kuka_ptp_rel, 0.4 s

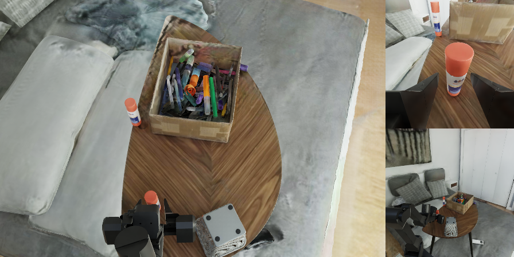R joints 28 76 14 30 14 8, 308 115 54, 85 17 -50, 20 -98 0, 50. Camera 152 0 811, 43 7 -90, 17 -98 0

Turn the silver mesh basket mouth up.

PTP_REL {A1 -2.91, A2 -12.98, A3 21.40, A4 -49.05, A5 -3.66, A6 -12.19}
GRIP(62.3)
